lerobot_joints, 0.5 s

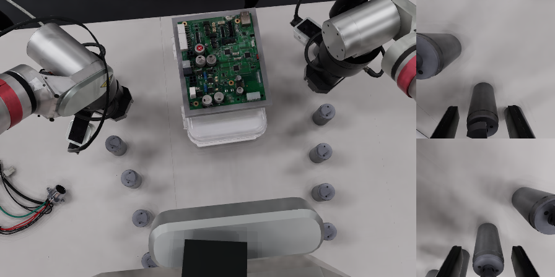R joints -59 -42 56 -50 -67 61 -104, 402 -281 57, 0 0 -100, 56 -83 0, 54. L joints -72 35 -83 -57 -106 -54 74, 389 170 55, 0 0 -100, 46 89 0, 54. Camera 134 -9 944, 18 -2 -98, -10 -99 0
{"right_j1.pos": -58.5, "right_j2.pos": -42.2, "right_j3.pos": 56.3, "right_j4.pos": -49.7, "right_j5.pos": -67.1, "right_j6.pos": 60.9, "right_j7.pos": -104.3, "right_grip.pos": 61, "left_j1.pos": -71.8, "left_j2.pos": 34.7, "left_j3.pos": -82.9, "left_j4.pos": -57.3, "left_j5.pos": -105.9, "left_j6.pos": -54.2, "left_j7.pos": 73.8, "left_grip.pos": 61}

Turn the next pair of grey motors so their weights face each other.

{"right_j1.pos": -58.4, "right_j2.pos": -41.9, "right_j3.pos": 56.5, "right_j4.pos": -49.4, "right_j5.pos": -67.0, "right_j6.pos": 60.1, "right_j7.pos": -105.6, "right_grip.pos": 62, "left_j1.pos": -71.5, "left_j2.pos": 33.7, "left_j3.pos": -82.8, "left_j4.pos": -55.7, "left_j5.pos": -105.8, "left_j6.pos": -53.9, "left_j7.pos": 73.7, "left_grip.pos": 62}
